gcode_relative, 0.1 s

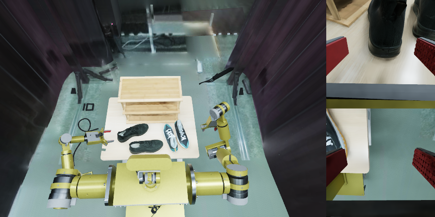R 406 -419 200, -2 2 -100, 3 -100 -2, 83. L 415 338 88, 29 -78 -55, -92 -38 6, 83. Camera -83 -35 1424, 49 -3 -87, -3 -100 2

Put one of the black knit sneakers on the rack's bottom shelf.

T2 G91 G1 X-1.2 Y-1.5 Z-2.1 A-0.5 B-1.2 C0.0 S83.0
